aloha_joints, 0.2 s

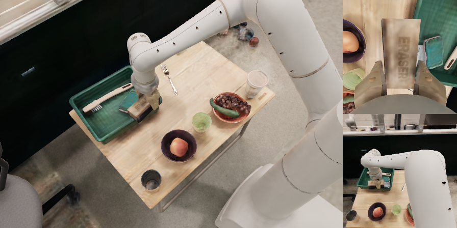R joints 15 45 45 75 -31 74 -30, 593 130 178, 0 1 -100, 100 5 0, 68. Camera 125 509 1088, 34 -38 -86, -74 -68 0
[0.267, 0.778, 0.791, 1.307, -0.537, 1.283, -0.516, 0.49]

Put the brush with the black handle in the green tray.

[0.399, 0.895, 0.690, 1.066, -0.522, 1.357, -0.487, 0.19]
